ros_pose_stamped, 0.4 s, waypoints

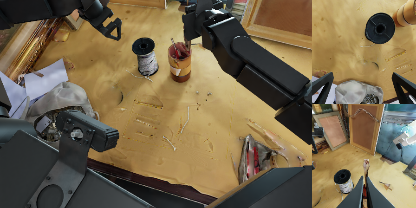R 630 20 347, 61 74 -30, 77 -64 0, 4. L 559 274 252, 20 -6 -98, -30 -95 0, 99. Base. Camera 169 -177 759, 37 31 -88, 47 -88 -11
right_pose: {position: {x: 0.6300, y: 0.0195, z: 0.3470}, orientation: {x: -0.730, y: -0.343, z: -0.534, w: 0.253}}
right_gripper: {position: 0.0042}
left_pose: {position: {x: 0.5589, y: 0.2739, z: 0.2522}, orientation: {x: 0.983, y: -0.151, z: 0.106, w: 0.016}}
left_gripper: {position: 0.0987}
base: {forward: 0.0000, left: 0.0000, turn_left: 0.000}

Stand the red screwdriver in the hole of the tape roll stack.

right_pose: {position: {x: 0.6187, y: 0.0678, z: 0.3445}, orientation: {x: -0.712, y: -0.357, z: -0.544, w: 0.264}}
right_gripper: {position: 0.0000}
left_pose: {position: {x: 0.5590, y: 0.2738, z: 0.2521}, orientation: {x: 0.983, y: -0.151, z: 0.106, w: 0.015}}
left_gripper: {position: 0.1000}
base: {forward: 0.0000, left: 0.0000, turn_left: 0.001}
